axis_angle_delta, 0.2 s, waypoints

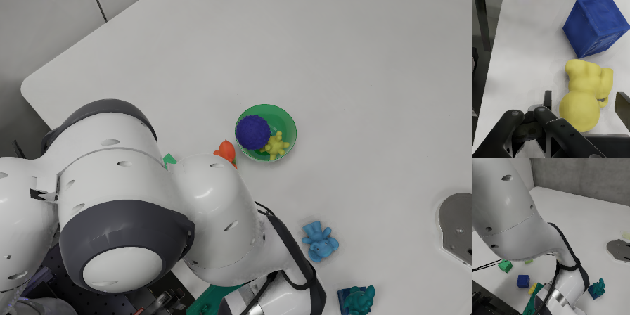R 352 -132 40, 21 66 -72, 96 -1 27, 67. Camera 280 -245 1082, 24 26 -94, 72 -69 0

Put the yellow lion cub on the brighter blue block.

position: 0.2 -0.1 -1.2; rotation: -0.89 -0.07 0.45 0.9; gripper: 6.7
